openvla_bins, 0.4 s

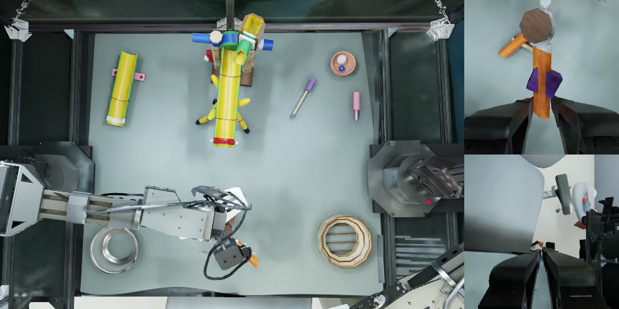R 118 366 609, -54 58 61, -73 4 -68, 0. L -48 110 711, -2 4 100, -89 46 -3, 15. Camera 854, 0 -7 -100

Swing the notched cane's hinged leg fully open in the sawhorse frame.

114 117 145 183 126 111 0 128 128 128 128 128 128 0
